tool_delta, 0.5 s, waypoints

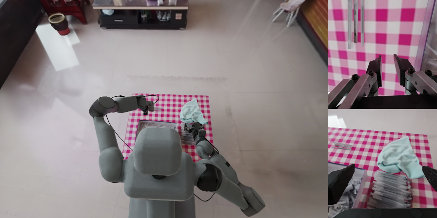R 200 1175 544, -9 58 81, 100 2 10, 100. L -161 1354 725, 5 98 20, 6 19 -98, 19. Camera 1446, -1 87 49, 100 1 0

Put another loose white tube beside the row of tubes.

L489622479481492480501
